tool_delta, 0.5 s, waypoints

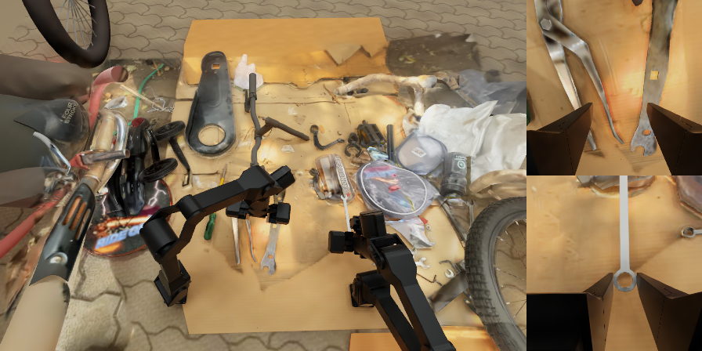R 296 837 293, -5 86 50, 100 7 -2, 18. L 0 811 347, -1 100 4, 99 2 -13, 53. Camera 896, 2 85 53, 100 -2 0

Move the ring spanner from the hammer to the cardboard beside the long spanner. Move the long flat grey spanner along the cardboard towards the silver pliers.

R479399528520505461482 L475389472500510490501
